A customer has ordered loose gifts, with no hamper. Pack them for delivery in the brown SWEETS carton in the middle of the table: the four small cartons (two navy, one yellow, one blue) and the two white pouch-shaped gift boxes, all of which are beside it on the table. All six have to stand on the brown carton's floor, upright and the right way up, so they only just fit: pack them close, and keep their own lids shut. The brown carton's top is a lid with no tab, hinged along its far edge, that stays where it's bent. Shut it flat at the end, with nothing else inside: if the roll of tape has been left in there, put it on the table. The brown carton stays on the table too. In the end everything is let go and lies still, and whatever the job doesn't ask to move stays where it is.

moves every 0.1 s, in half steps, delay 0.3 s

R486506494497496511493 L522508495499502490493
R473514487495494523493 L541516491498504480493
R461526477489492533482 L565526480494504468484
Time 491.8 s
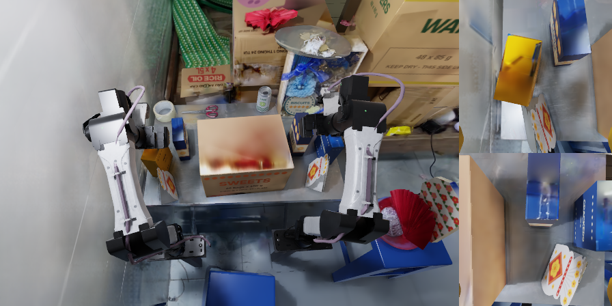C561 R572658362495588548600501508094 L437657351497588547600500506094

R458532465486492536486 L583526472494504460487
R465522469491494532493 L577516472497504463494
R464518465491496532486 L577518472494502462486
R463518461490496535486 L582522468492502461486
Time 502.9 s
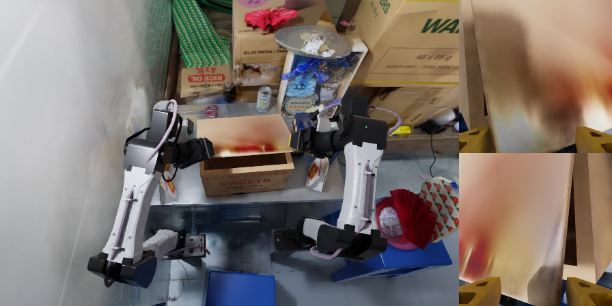C561 R553658347443574537580560503041 L482660340550577540582443507059

R594532519516496472537 L518514492501490496507
R601542521507496468527 L506512492499486498500
R606552532496498461513 L499492503503488501500
R607554534491500457500 L493476513507488502500
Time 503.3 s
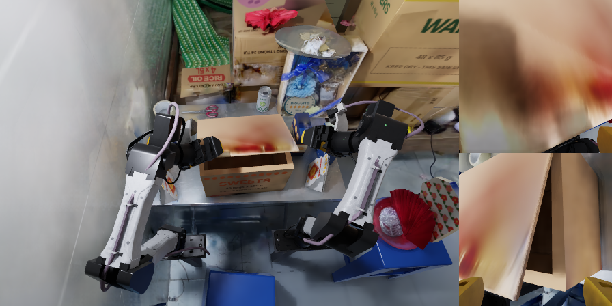C561 R563656349444568547580559510077 L487660340554573542579439505080

R609556533487502452500 L488462523512486505500
R611558539482506449500 L487446531514486506500
R610562543479506446500 L490436537515486508500
R603562541477508446500 L493436538515488508500
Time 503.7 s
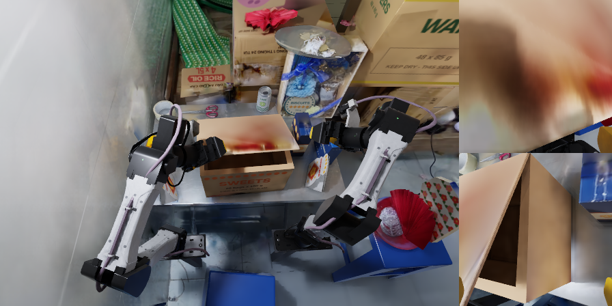C561 R574659356450572549585551513090 L488657340553571545578438507080

R599564542474508445500 L493436544516488505500
R596566545474510443500 L491436551516486505500
R590562539473512448500 L488446548514488506500
R587566536472512452500 L484452555513486508500
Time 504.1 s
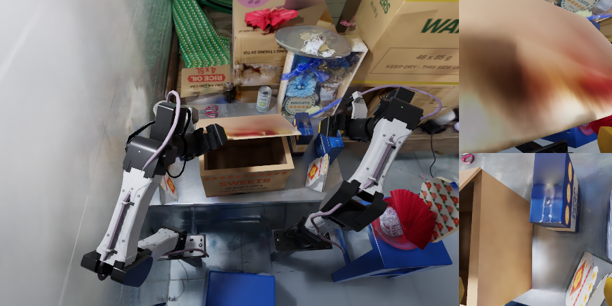C561 R585663365464580548593535512090 L489646345551568552578438504080

R585568538474512451500 L479454565514484510500
R579564532476512455500 L476460564512484511500
R568570523477512461500 L468466571512482513500
R563570520480510464500 L464466578515482514500
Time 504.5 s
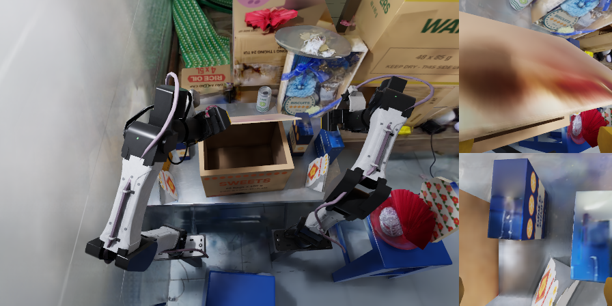C561 R591668373476586544597522511090 L492637351553564556577436501080

R556570512480510471500 L459472576515480514500
R548586500478510476500 L456480579513480515500
R547596496479510479500 L454482586515480514500
R543588491479510481500 L454486581513480515500
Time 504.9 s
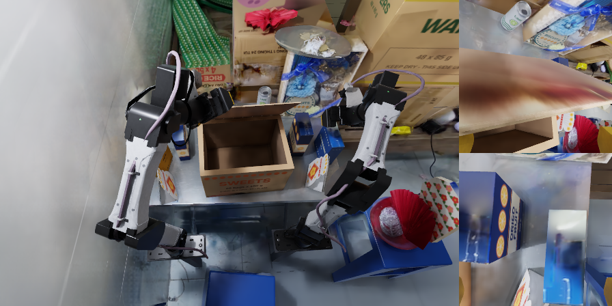C561 R595672380486589544599511511090 L493629361552561560577436498080

R539568484479510481500 L454492586515480514500
R538554482481510481500 L452492595517478514500
R538548482482510483500 L452494586515478514500
R538544482482510483500 L451502591515478514500
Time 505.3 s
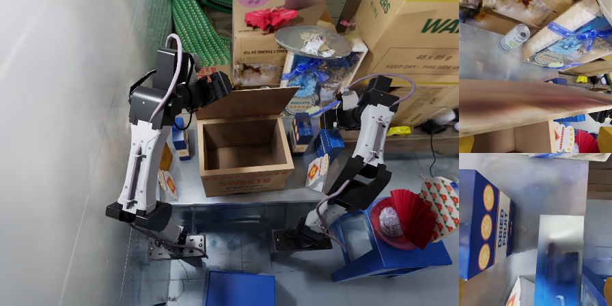C561 R597679382487589543599509511090 L492625371550558565577437497080

R538542482484510482500 L451504591517478514500
R536542482484510482500 L450506583514480512500
R534536483484510482500 L451510572512480513500
R532524488486508483500 L451508564512480513500
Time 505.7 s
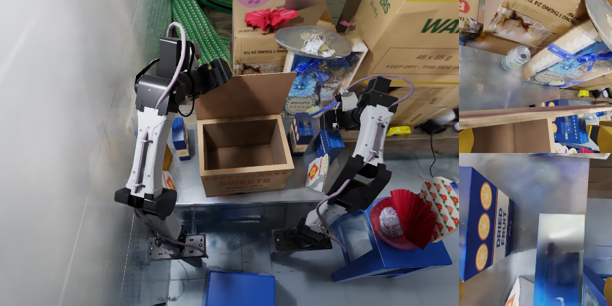C561 R597681382488590543599509510090 L491624385547553571578438495080

R529516491491506486500 L453510557510480512500
R521514493493504490500 L452514553508480512500
R513508496496504493500 L452516548505482511500
R510504497 L453514544505482511500
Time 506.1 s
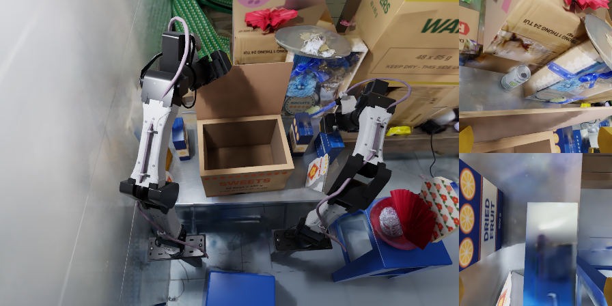C561 R599684381492592539600505508090 L491624392545550574578438494080

R504502499 L454512542505482511500
L454510542507482510500
L454510542507482510500
L454512540507482510500
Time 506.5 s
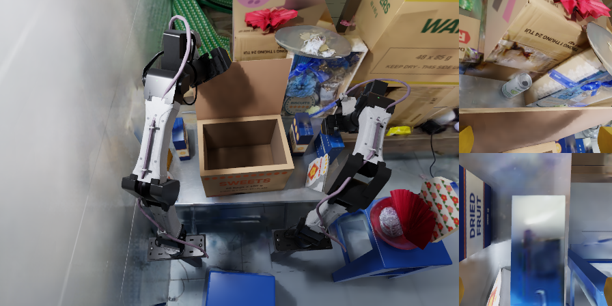C561 R602685380497593537600501506090 L491625397544548576579439493080

L453518536504482511500
L453524530499482511500
L452526528497482511500
L454524527499482511500
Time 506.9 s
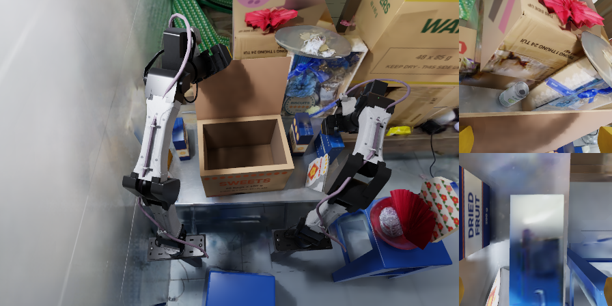C561 R602685380497593537600501506090 L491622399544544578578439490080

L454524527499482511500
L453524525499482511500
L460518521499484509500
L473512513500490506500
L487506506499494504500
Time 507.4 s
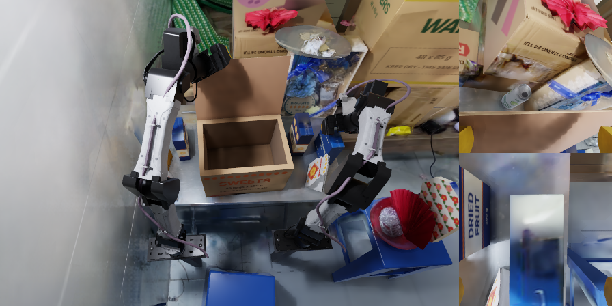C561 R602685380497593537600501506090 L489624401542545579579440492080

L495504504
hold
hold
L503496497
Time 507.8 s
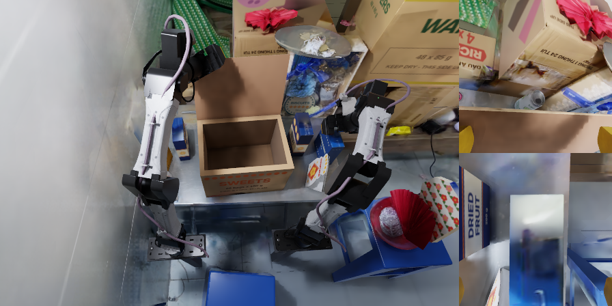C561 R602685380497593537600501506090 L485626403536546581582442497080

L503494495
L503492497
L503492497
L503494497
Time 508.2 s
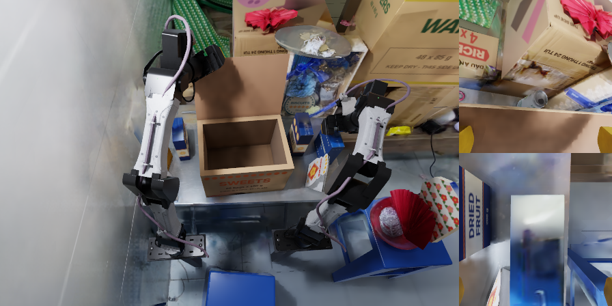C561 R601685380497593537600501506090 L484627403535547581582443498080

L503498497
hold
hold
L503498497
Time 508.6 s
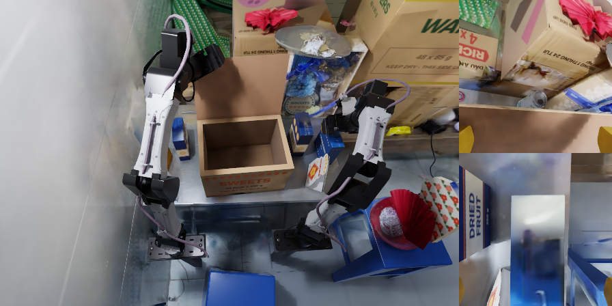C561 R601685380497593537600501506090 L484626403535547581582443497080

hold
R505504503 L494492481
R512510505503502501500 L484484463501502497500
R508520506 L471484446500502500500
R504528505497502503500 L456480434501502502500
R499534503 L444494436497500509500
R494538502496500501500 L438514444490500516500
R491532499 L451522463490500514500
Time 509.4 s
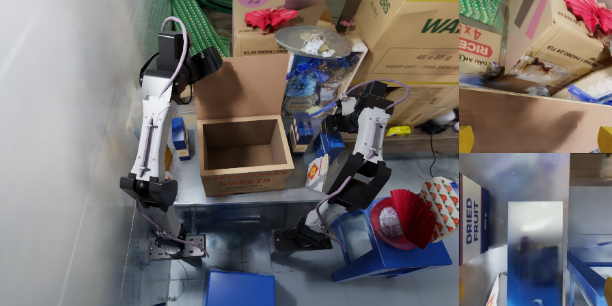C561 R602687381497592538600501506090 L482626399535548580582443499080

R495530497496500501495 L452536475486502517500
R497530499497500499495 L450548476481502519500
R497532497497500499490 L449550478479500519500
R497532499497500499490 L448554487479502521500
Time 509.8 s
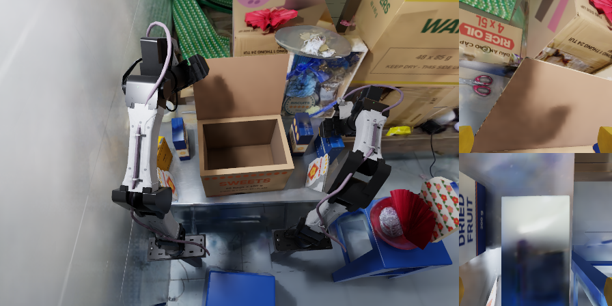C561 R602693381496593537600502505088 L471629392529556577586449505080

R499528504499498498490 L446560494478502524500
R502522506501498497490 L446560500480500523500
R499516503499498498490 L446562502480500523500
R497510499497500499495 L444566501477500526500
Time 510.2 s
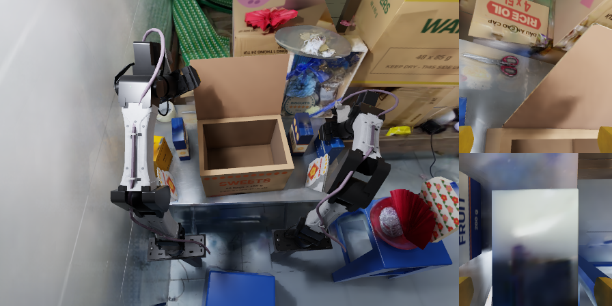C561 R602698382496593537600502505074 L463638387523570568590458512080

R498504501 L448568500476500524500
L449576504475502527500
L448580502473502527500
L456576499474502525500
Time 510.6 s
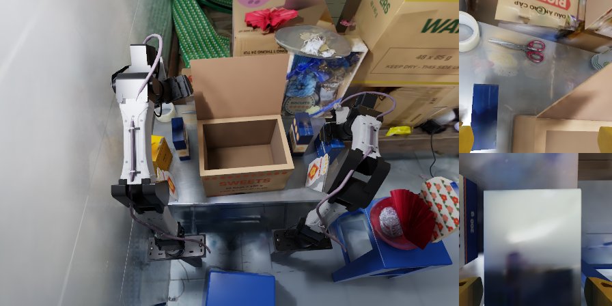C561 R602700382496593537600502505064 L457646387516578561593468516080

L461584502472502524500
L467588502472502524500
L475590501474502525500
L484590503476502524500
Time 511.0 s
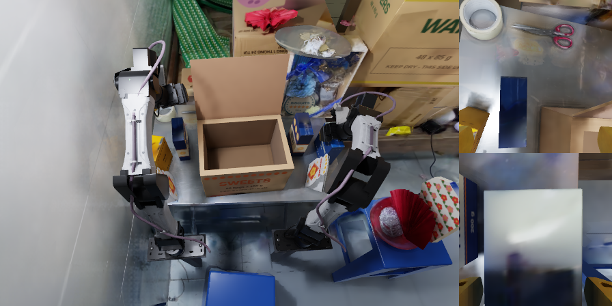C561 R602700382496593537600502505064 L451656388508586551597481517080

L487560506485502517500
L502552506488504514500
L510548505491504511500
L516552503490506509500
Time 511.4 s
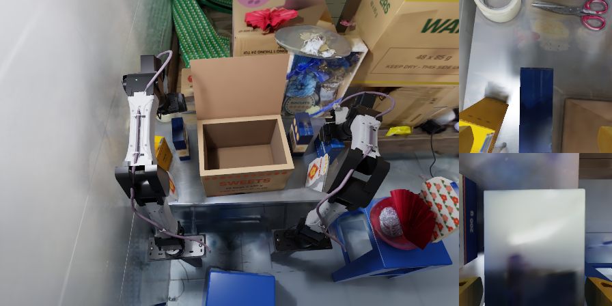C561 R602700382497593537600502505064 L447668388499592540598492519080

L515546502492504507500
L509534501494502506500
L504530501495502506500
L501530504
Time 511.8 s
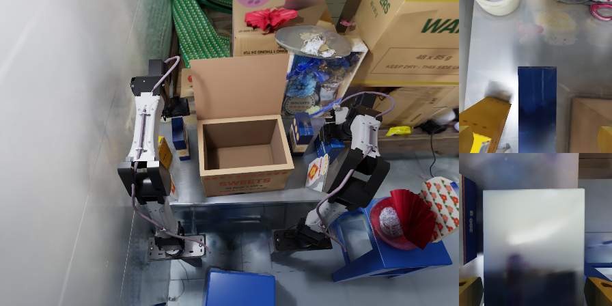C561 R602701382497593536600501505064 L449675388497593536599497517080

L503532501499502503500
L503530501
L504526499
L504516499
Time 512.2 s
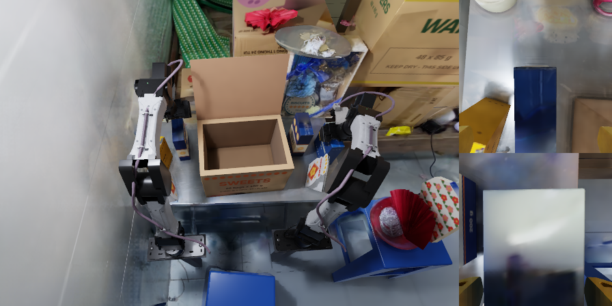C561 R602701382497593536600501505064 L449678389496593536599498516080

L503508497
L503504497
L503500497
L503500497
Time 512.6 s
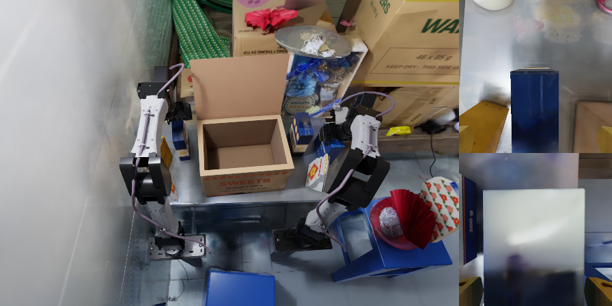C561 R602701382497593536600501505064 L449682390496594535599498516080

L503500497
L503500497
L503498497
L503494497
L501492497
